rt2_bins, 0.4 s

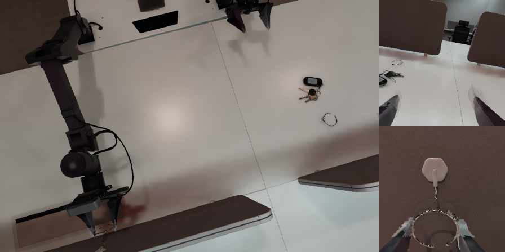R 719 -298 191, 100 1 -5, 1 -100 1, 53. L 248 308 160, 100 3 -1, 3 -98 18, 88. Camera 637 -35 829, -18 5 -98, 27 96 0

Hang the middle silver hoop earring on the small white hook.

0 128 128 128 128 128 128 117 128 128 128 128 128 128 0
